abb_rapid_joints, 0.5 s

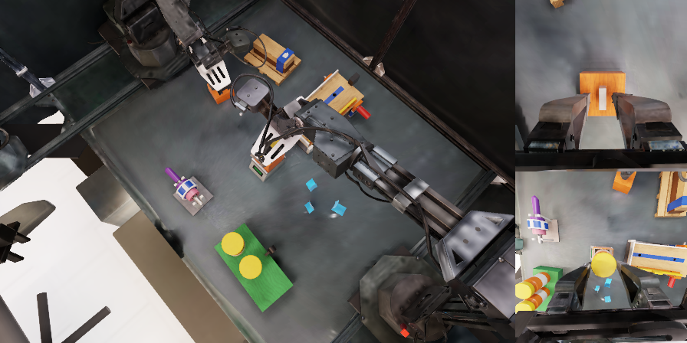R joints -3 7 8 5 53 -11, 8 -7 162, -4 34 -94, 99 11 0, 46. L joints 5 -11 54 17 46 -86, 56 247 45, 20 -4 -98, -21 -98 -1, 25. Camera -187 -190 793, 19 22 -96, 74 -67 -1
T_ROB_R: MoveAbsJ [-2.7,7.4,8.3,4.7,53.2,-11.1], vmax, fine, tool0;
T_ROB_R: g_MoveTo 46.2;
T_ROB_L: MoveAbsJ [4.7,-11.1,53.8,17.0,45.5,-85.8], vmax, fine, tool0;
T_ROB_L: g_MoveTo 24.9;

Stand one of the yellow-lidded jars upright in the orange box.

T_ROB_R: MoveAbsJ [-2.7,8.2,10.1,5.0,51.0,-11.9], vmax, fine, tool0;
T_ROB_R: g_MoveTo 0.9;
T_ROB_L: g_MoveTo 23.9;
